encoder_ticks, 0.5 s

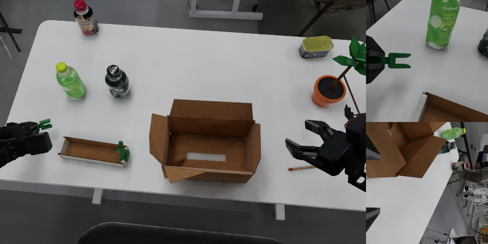R joints 10 -57 8 -113 -38 22 27, 438 -233 210, 55 66 -50, 77 -64 0, 65. L joints -10 79 -55 -99 11 18 4, 400 483 78, 67 3 -74, -70 -29 -65, 10. Camera 140 4 896, 39 6 -92, 15 -99 0
2160,1402,2141,759,1614,2293,2359,65,1934,2947,1424,927,2173,2253,2095,10

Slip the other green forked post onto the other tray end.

2160,1402,2141,759,1614,2293,2359,65,1936,2967,1305,824,1591,2405,2042,0
